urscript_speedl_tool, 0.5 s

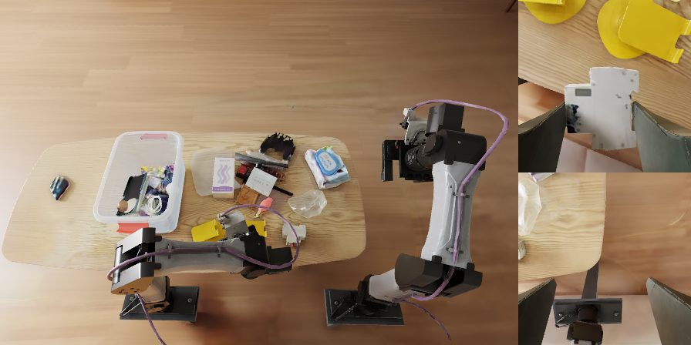R 379 659 400, 1 89 45, 100 0 -3, 87. L -49 857 253, -24 78 58, 91 -4 42, 62. Camera 961, 0 85 53, 100 0 0

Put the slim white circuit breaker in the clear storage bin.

speedl(in_tool([0.000, 0.000, 0.000, 0.00, 0.00, 0.00]), a=5) # right
rq_move(0) # right
speedl(in_tool([0.110, -0.037, -0.020, -0.14, -0.03, 0.14]), a=5) # left
rq_move(195) # left
